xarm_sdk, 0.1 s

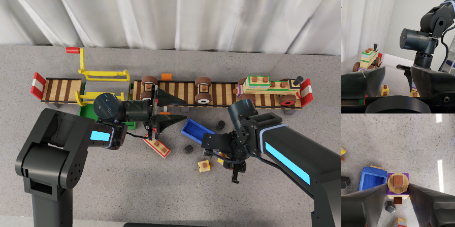R 269 -169 100, -9 9 -99, -96 26 11, 31. L 376 -23 230, -1 -100 5, -96 2 26, 46. Camera 150 3 845, 33 1 -94, -1 -100 -1
right.set_servo_cartesian([268.8, -168.7, 100.4, 173.6, 3.4, -105.7])
right.set_gripper_position(313)
left.set_servo_cartesian([375.7, -23.4, 229.9, 79.1, -74.5, 10.0])
left.set_gripper_position(464)

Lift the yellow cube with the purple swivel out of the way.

right.set_servo_cartesian([269.7, -197.8, 109.3, 173.6, -4.2, -109.7])
right.set_gripper_position(0)
left.set_servo_cartesian([375.6, -23.4, 230.0, 78.8, -74.7, 10.3])
left.set_gripper_position(475)
